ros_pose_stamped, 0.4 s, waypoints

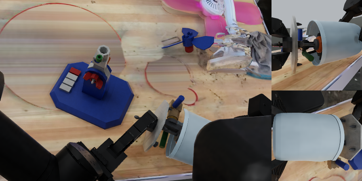R 284 -225 40, 14 44 -89, 91 -42 -6, 96. L 368 -58 65, 63 -76 -12, 1 15 -99, 34. Camera 4 201 850, 48 -26 -84, -16 -96 21
right_pose: {position: {x: 0.2841, y: -0.2246, z: 0.0402}, orientation: {x: -0.823, y: -0.517, z: -0.183, w: 0.152}}
right_gripper: {position: 0.0963}
left_pose: {position: {x: 0.3680, y: -0.0581, z: 0.0650}, orientation: {x: -0.217, y: 0.715, z: -0.613, w: 0.258}}
left_gripper: {position: 0.0339}

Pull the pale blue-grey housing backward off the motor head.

right_pose: {position: {x: 0.2565, y: -0.2807, z: 0.0367}, orientation: {x: -0.827, y: -0.512, z: -0.177, w: 0.149}}
right_gripper: {position: 0.0855}
left_pose: {position: {x: 0.3681, y: -0.0580, z: 0.0650}, orientation: {x: -0.217, y: 0.714, z: -0.614, w: 0.259}}
left_gripper: {position: 0.0214}
